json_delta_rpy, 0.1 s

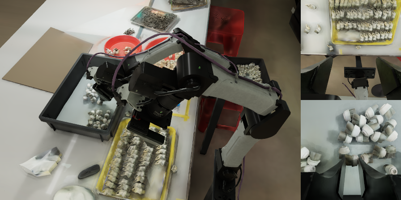R 569 0 54, 74 -4 -67, -3 -100 2, 24. L 271 295 321, 47 1 -88, 1 -100 -1, 87. Camera 191 660 908, 14 -62 -77, -98 -21 -1

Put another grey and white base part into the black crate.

{"right": {"position": {"x": -0.2, "y": 0.2, "z": -0.4}, "grip": 0.14}}
